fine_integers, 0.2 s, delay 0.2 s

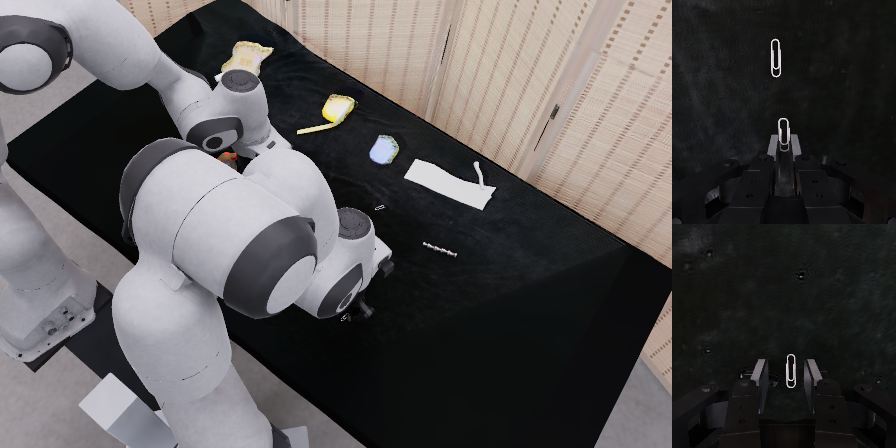R 335 -258 29, -1 0 -100, -17 -99 0, 27. L 457 84 44, -1 -1 -100, -100 0 1, 7. Camera -70 -540 1130, 43 33 -84, 60 -80 0
33465,-25840,2948,31279,-2698,-102,2691,45693,8387,4363,22116,-22093,40,653

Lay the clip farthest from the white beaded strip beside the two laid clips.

33367,-26234,2022,31281,-2680,-91,2674,46377,8598,2858,22182,-22205,-14,33
